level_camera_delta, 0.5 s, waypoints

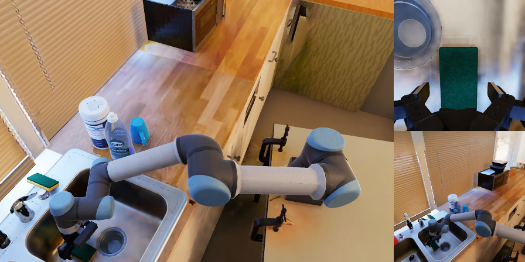R -445 1176 439, -5 99 -13, -43 -14 -89, 85. Camera 1268, 0 75 66, 100 0 0

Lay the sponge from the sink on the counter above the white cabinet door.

R500500500500500500460
